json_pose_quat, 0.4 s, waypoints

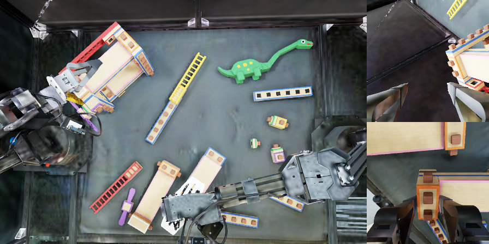R -165 35 103, -14 -10 -98, 83 -55 -6, 31. L 186 249 296, 59 -71 -39, 8 53 -84, 53. Camera -6 5 862, 10 6 -99, 0 -100 -6
{"right": {"position": [-0.165, 0.035, 0.103], "rotation": [0.013, 0.877, 0.472, -0.086], "gripper": 0.031}, "left": {"position": [0.186, 0.249, 0.296], "rotation": [0.290, -0.116, 0.826, -0.469], "gripper": 0.053}}

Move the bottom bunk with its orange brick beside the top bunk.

{"right": {"position": [-0.163, 0.021, 0.079], "rotation": [0.059, 0.835, 0.540, -0.085], "gripper": 0.000}, "left": {"position": [0.187, 0.249, 0.296], "rotation": [0.288, -0.111, 0.825, -0.474], "gripper": 0.054}}
